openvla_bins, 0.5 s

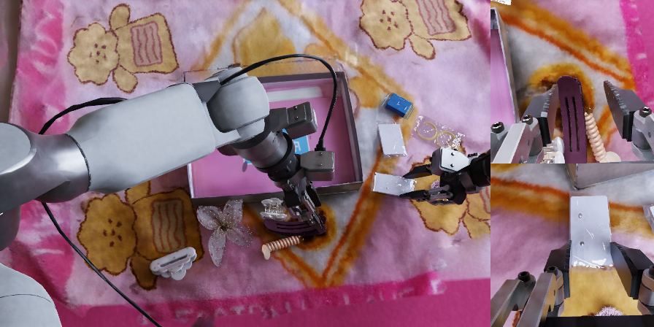R 292 42 1104, -61 19 77, 19 -91 37, 37. L 121 87 1036, 44 57 70, 0 78 -63, 40. Camera 1064, 0 -38 -93

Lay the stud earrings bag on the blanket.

128 129 130 128 128 128 139 128 128 128 128 128 128 100
